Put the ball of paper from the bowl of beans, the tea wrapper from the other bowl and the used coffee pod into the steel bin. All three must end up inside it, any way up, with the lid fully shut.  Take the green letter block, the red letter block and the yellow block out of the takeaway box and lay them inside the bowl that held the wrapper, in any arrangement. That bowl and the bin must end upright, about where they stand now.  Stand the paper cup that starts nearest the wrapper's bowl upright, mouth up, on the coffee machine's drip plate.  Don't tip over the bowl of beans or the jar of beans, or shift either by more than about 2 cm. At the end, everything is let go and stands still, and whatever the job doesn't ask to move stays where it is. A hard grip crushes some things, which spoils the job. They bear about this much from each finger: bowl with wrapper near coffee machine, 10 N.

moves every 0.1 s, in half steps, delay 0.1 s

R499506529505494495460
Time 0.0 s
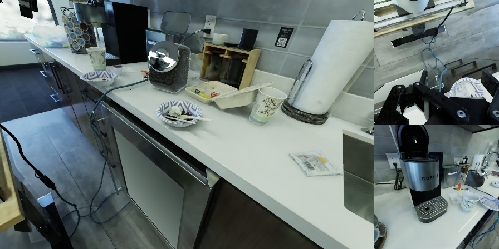C536 R390514376471596499452487587089e320432299

R498512557511490488460
R495518585514484485460
R492522599517482484464
R491522603518480484473
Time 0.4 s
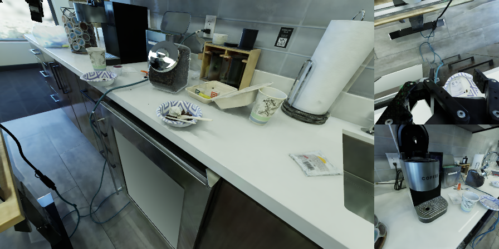C536 R391515383477597501447486584063e321431299

R491522603518480484482
R493522601518480484492
R493520601518480484500
R493520601518480484500
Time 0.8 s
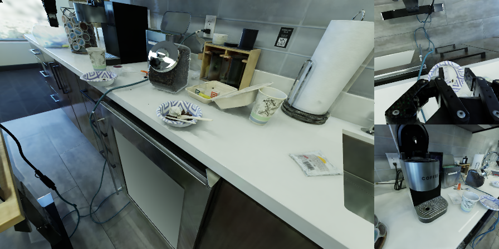C536 R390518397486599508438485577040e324430301

R493520601518480484500
R491522601518478484500
R491522603520478485500
R491522603520478485500
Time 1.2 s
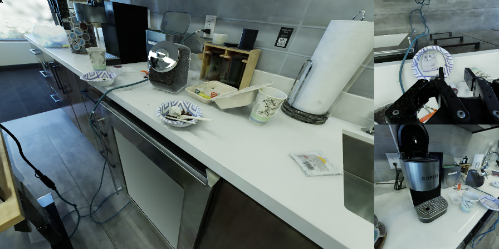C536 R389521412495599515430485570040e327429305

R493522601518480484500
R493522601518480484500
R493522601518480484500
R495524602516480485500
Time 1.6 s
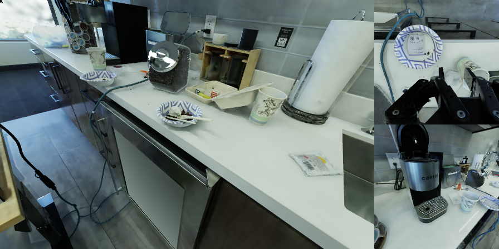C536 R389524427502597524423486562040e331427311

R497526602516480485500
R504530600513484489500
R507532595511486490500
R511526577506488493500
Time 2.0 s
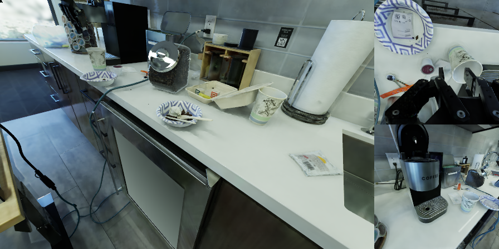C536 R388528439507594532417487555040e335426318

R514524567503490495500
R514520557503492497500
R514518551503494497500
R512516544501494496500
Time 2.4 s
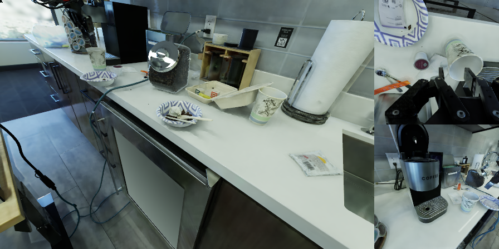C536 R389533447507594534416487552040e340426326

R509512539501494496500
R508508535501494496500
R507504529
R508504527
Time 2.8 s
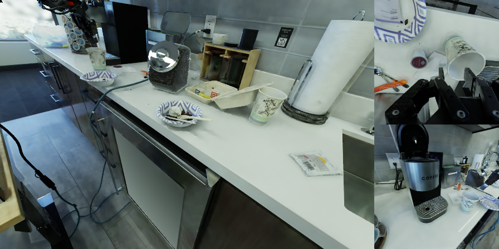C536 R390535451507594535415488551040e342427331

R508504525
R510506527
R508504525
R507502520
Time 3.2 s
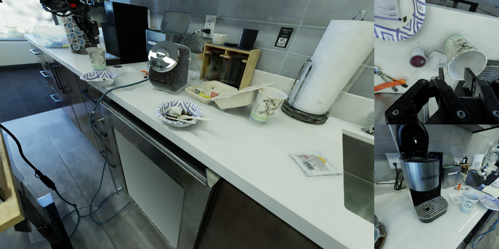C536 R390537453507594535415488551040e343427333

R504498517
R505496514
R503494513
R503494513
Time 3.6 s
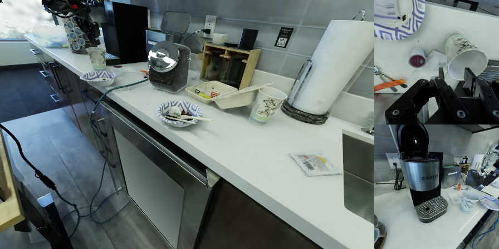C536 R390537454507594535415488551040e344427334

R503496511
R502498507
R503500503
hold
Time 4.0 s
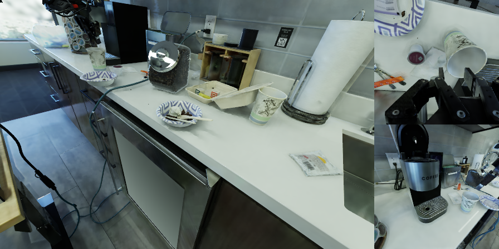C536 R391537455508593535414488549040e344427335

hold
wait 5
R503522503
R506542508
R508554508500502500500
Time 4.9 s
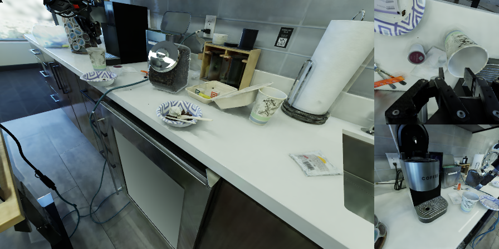C536 R391537456508593535414489550040e345427336

R508558510
R506552510
R504542509
R502530509
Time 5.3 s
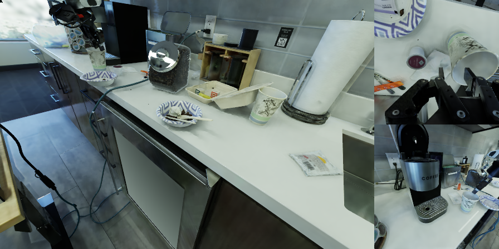C536 R392545457508593535414489550040e348429340

R502522509
R501518511
R501518511
R502518509
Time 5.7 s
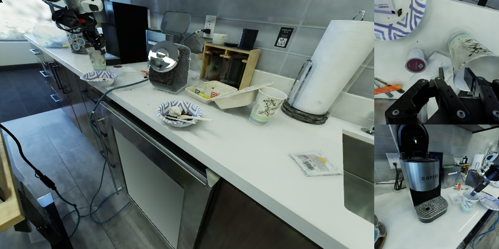C536 R393549458508593535414489550040e350430343

R500514508
R500512506
R501506504
R501504504
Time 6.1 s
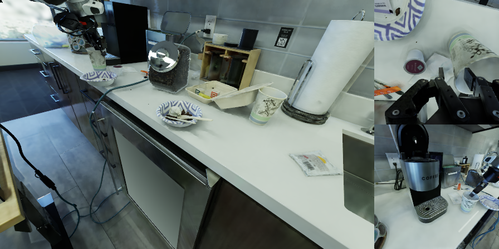C536 R393551459508593535414489550040e351430345

hold
hold
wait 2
R500502500500502500461
R500502500500502500460
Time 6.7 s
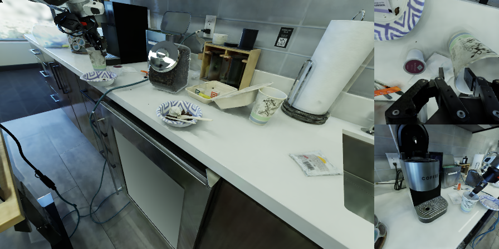C536 R393551459508593535414489550039e351430345

R500500500500502500462
R498500500500500500472
R498500500500500500482
R500500500500500500491
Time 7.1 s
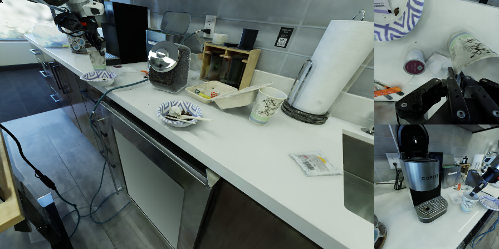C536 R393551459508593535415489551006e351430345

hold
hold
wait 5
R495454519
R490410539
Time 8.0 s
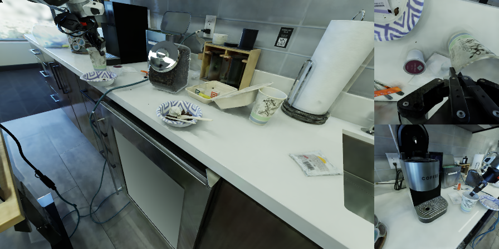C536 R393551460508593535415489551004e351430345

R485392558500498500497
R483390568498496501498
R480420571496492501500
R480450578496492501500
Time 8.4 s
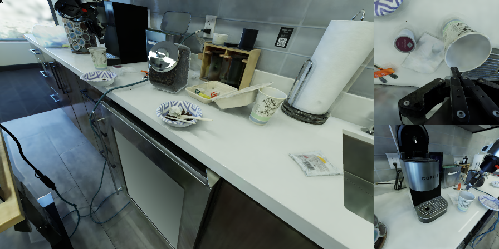C536 R392537469509592537414488549000e350430345

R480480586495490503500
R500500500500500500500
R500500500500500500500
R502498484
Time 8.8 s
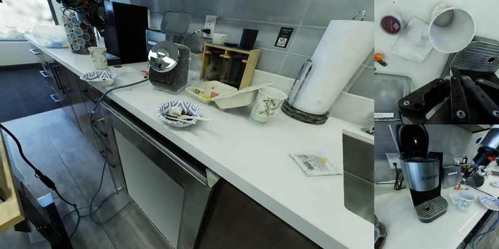C536 R390532478508592538412488547000e351431348

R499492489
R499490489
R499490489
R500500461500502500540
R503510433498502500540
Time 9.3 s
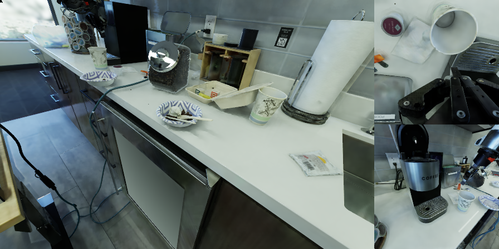C536 R390533477508592538412488547002e351431348

R503520406498504501537
R503526391498504501528
R500516411498502501519
R499520432500498500510
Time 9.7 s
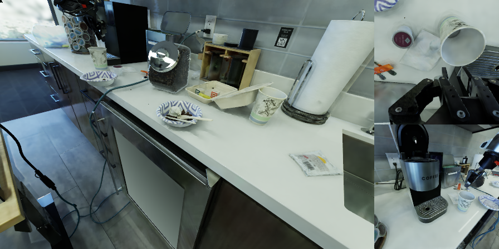C536 R391536468509593536414489550034e350430344

R499526448
R498538468
R501544482
R502542492500498502500
